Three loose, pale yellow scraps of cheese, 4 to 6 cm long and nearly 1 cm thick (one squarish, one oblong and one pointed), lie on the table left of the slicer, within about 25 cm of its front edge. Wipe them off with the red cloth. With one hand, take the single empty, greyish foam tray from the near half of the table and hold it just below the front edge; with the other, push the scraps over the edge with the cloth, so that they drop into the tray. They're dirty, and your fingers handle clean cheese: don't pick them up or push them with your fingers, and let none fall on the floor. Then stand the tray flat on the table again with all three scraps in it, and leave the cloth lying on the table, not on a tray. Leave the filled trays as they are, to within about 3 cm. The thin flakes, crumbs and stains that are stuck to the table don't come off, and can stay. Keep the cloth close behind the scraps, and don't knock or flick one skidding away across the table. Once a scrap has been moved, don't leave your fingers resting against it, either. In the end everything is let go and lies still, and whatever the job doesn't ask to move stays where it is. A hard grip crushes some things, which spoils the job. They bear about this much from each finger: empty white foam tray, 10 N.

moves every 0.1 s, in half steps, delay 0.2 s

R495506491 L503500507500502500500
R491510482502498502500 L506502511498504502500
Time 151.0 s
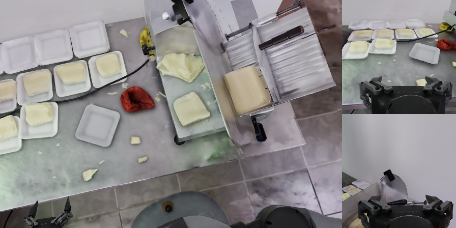C574 R613655340426529561563500577103e645679219 L400765254490557582599499513102e455719115

R482524462503498505500 L514504527497510504500e444488497
R474536447505498507500e482512424 L520504538497514504500e421488501
R460552424507496509500e471518398 L530510550493518503500
R452570413507494509500 L532512560493522505500
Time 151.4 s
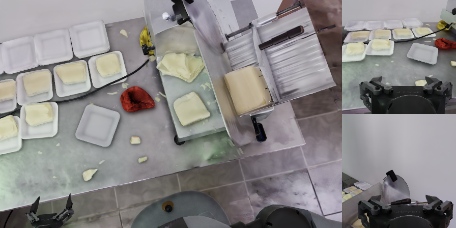C574 R610658334424525560562500578103e643681213 L402766258493558581600500508102e448719116

R441576407509492510500 L535508569493524507500e373502541
R434574410509490508500e445540404 L535512567491524507500e363490552
R428576413509490506500e442534411 L539512567491526507500
R427578417510490504500 L535512567491524507500
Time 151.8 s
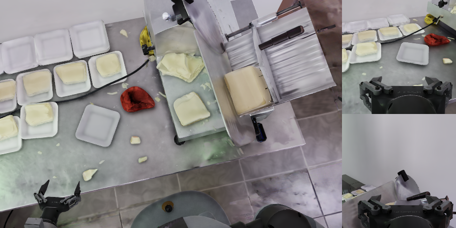C574 R601671317421516558559499581103e635689193 L409768271504562578600504492102e426720123

R422578420511488504500 L535512567491522507500e365464589
R420578424512488502500 L535512567491524507500e355436603
R416578431512488500500e437522441 L532514564488524508500
R414578435514488498500e440510445 L529514566488522508500
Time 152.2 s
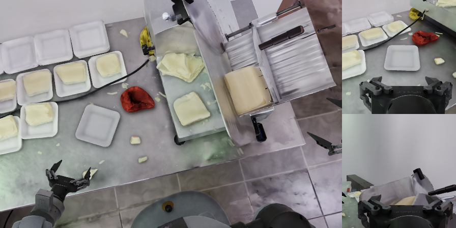C574 R585689299416510553552492585103e621697176 L420770287516568571596507471102e397715143

R409582438513486496500 L531514566488524508500e416448628
R408580442515486494500 L527516565488524508500e433450631
R405576449517486495500e463496469 L527516567488522508500
R404576455517486493500e474480475 L530516572488524510500e458446643
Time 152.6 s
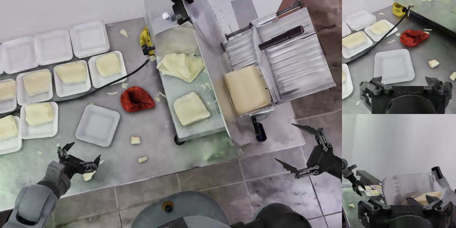C574 R567707286412508546544480588103e609701166 L428772300524574563589508455102e378705168

R401580459514484490460 L531516578488526510500e468442653
R400576465516484489460 L533516583488528510500e479444659
R397570474520486489460e490516500 L528516584488526512460e494450653
R396568480522486490460e497518506 L521514579490522510460
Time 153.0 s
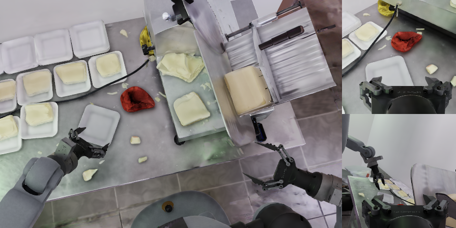C574 R551723279408511539533467588082e604702163 L435774311531578554581508443102e373698189

R392572480519482485462 L523518569490522509464
R392568490521484485475 L523518569491520507483e528476612
R391562500525484486490e478574525 L526516571491520505493
R391560506525484484500e486570534 L522516573493520507500
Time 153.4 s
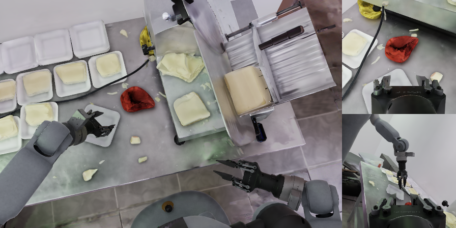C574 R527743275407520529515448584025e599713165 L445778328535584540567507426058e376692219

R389560508525482482500 L522518575493518507500
R388556517525482482500 L524518573493518505500e558474601
R386552527527484482500e479586563 L522518573493518505500e565472596
R387554532528484480500e495578576 L516518572495518505500
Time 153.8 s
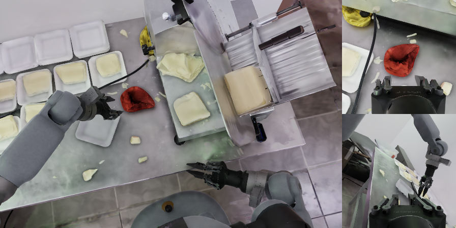C574 R506758277408531523496433574023e593729173 L453781341539587529554504416056e386688241

R389556532526480478500 L511518565497514504500
R389552542526482478500 L508518558497512504500
R390548552528482478500e483580623 L506514546497510504500
R391546557528482476500e498572644 L506512537498508502500
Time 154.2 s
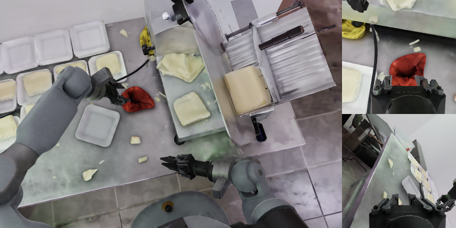C574 R487770284412542520477423560023e588744186 L458784352540589522543503410056e398686255

R401548560529480474500 L498508526
R400540564526480476500 L495508517498500502500
R414534567524484478500e473536648 L497504508
R425526562521486481500e489518646
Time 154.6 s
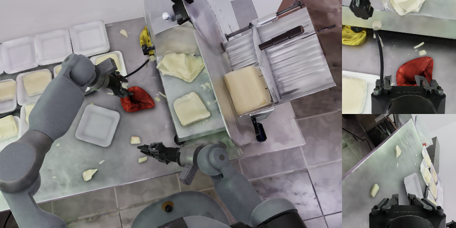C574 R465782298419556520453419536023e582759215 L460786359540590518538501408056e407687263

R449526552519488483500
R458518544514490486500
R471512528510494491500e498496571
R481506517505496495500e514492561
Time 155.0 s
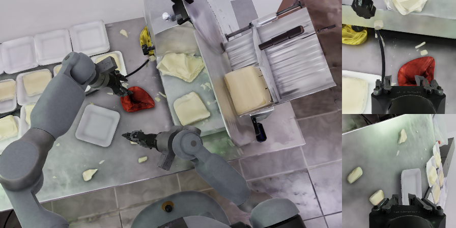C574 R454786309424561521443421523023e577763236 L460786359540590518538501408056e408687264

R497508506503496496500
hold
hold
hold
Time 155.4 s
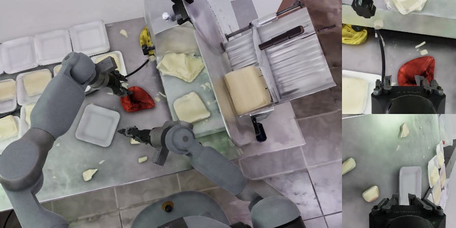C574 R450786312425563522440422519023e577762245 L460786359540590518538501408056e408688264

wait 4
R491510503 L502510500
R485520504 L506520503
R474530508 L507530505500496500500
R466538508e494496535 L507532507
R466534508e495494544 L505530505
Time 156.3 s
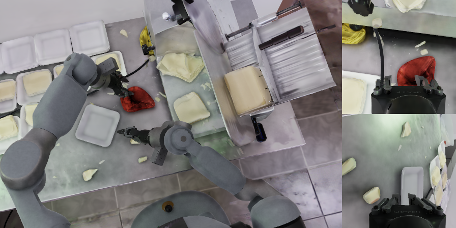C574 R449790312425563521440422518023e576762246 L461789359540590518538501408056e409689264

R472530511 L507526505
R472518511 L503522505
R472510509 L501520504
R481504507e498492534 L499514504
